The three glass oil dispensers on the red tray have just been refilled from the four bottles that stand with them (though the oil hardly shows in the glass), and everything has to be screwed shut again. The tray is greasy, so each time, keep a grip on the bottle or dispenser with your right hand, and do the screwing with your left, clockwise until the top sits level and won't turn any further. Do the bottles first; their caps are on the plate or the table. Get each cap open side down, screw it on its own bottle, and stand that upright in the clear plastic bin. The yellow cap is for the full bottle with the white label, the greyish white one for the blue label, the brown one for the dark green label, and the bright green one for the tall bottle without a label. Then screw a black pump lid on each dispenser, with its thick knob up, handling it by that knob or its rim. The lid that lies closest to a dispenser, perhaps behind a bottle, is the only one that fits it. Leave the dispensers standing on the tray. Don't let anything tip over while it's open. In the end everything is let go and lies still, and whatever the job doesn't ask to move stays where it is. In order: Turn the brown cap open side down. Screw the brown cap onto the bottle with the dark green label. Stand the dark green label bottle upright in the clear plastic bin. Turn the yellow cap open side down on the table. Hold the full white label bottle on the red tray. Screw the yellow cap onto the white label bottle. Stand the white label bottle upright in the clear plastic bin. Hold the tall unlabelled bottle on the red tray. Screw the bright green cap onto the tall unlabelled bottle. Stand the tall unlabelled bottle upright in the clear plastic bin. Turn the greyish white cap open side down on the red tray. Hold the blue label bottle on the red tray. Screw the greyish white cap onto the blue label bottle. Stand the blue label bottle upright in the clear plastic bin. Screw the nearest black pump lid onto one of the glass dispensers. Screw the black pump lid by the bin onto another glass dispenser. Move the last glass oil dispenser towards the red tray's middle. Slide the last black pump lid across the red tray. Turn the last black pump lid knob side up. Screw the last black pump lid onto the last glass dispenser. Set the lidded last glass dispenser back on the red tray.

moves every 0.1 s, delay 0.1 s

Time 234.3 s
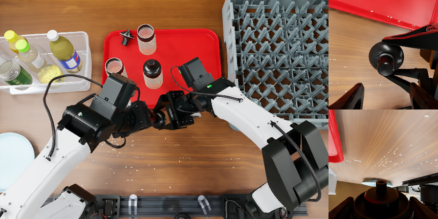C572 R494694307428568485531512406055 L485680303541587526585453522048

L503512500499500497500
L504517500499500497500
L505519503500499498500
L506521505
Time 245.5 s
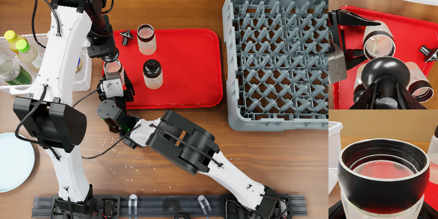C572 R457704351485515598599497516062 L459671350501599510477490597022

L503504497497498499490
L503505497497499499490
L503506497497500499490
L502506497497500500490
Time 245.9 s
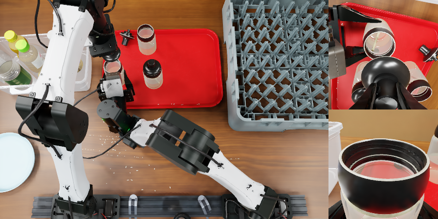C572 R457704351485515598599498516062 L460670350501599510475491596022

L502506497
L502505498
L502503498
L501502498
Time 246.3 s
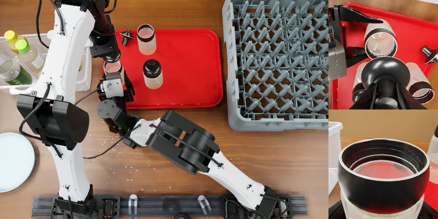C572 R457704351485515598599498516062 L460671350501600508475492596022

L500502499
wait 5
L499502499
L497503499498499500490
L494509498497498500490
L492513499496498500490
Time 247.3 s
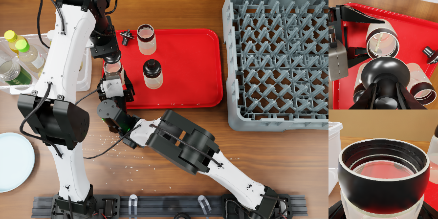C572 R457704351485515598599498516062 L460672349501600507475494597022

L492519499495498501490
L492523500495498501490
L492525502496498501490
L493523504497498500490
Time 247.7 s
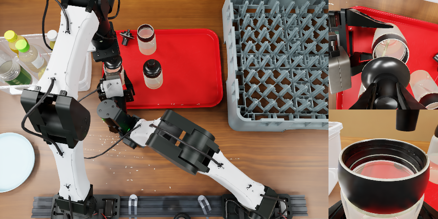C572 R457704351485515598599498516062 L460678348500600500475500597022

L493516504
L494511504
L494506504
L494503503
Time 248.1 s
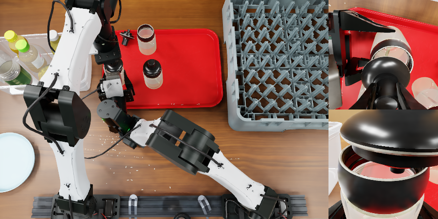C572 R457704351485515598599498516062 L460683348499600498475502597022

L494502503
L494502503
L494502503
L494502503
L495502502
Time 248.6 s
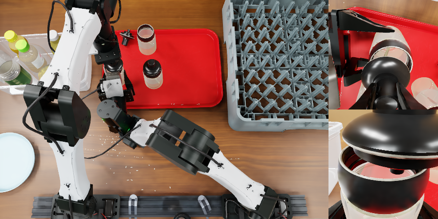C572 R457704351485515598599498516062 L459683349500600498474502597022

L497501501
hold
hold
hold
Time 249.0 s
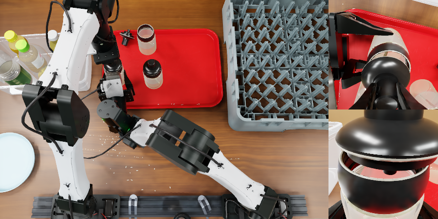C572 R457704351485515598599498516062 L458684349500600498473502596022

L498499501500500500507
L497499501
L497501502
L497503503
L498508502
